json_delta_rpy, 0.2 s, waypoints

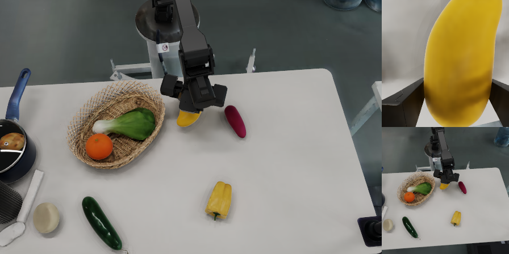R 400 108 46, -4 -1 -100, -23 -97 2, 60. Camera 962 103 964, -46 0 -89, 0 100 0

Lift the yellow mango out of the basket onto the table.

{"arm": {"position": {"x": 0.2, "y": 0.1, "z": -5.0}, "grip": 0.63}}
